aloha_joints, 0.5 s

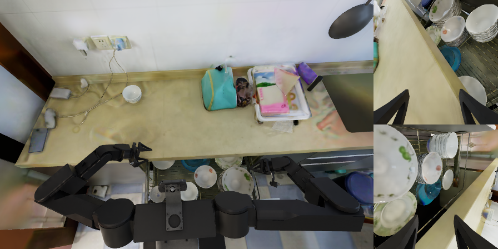R joints -39 97 83 -95 45 -32 -58, 215 -413 3, 4 78 -62, 4 62 78, 45. L joints 49 -63 -58 116 0 -49 19, 321 152 48, 3 -83 -55, -64 41 -65, 65. Camera -11 -49 1021, 46 -2 -89, -7 -100 -1
[0.858, -1.104, -1.018, 2.030, 0.002, -0.857, 0.332, 0.65, -0.678, 1.686, 1.446, -1.664, 0.792, -0.559, -1.020, 0.45]

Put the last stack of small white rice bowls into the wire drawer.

[1.016, -1.030, -1.006, 1.858, -0.084, -0.972, 0.381, 0.56, -0.678, 1.686, 1.446, -1.664, 0.792, -0.559, -1.020, 0.46]
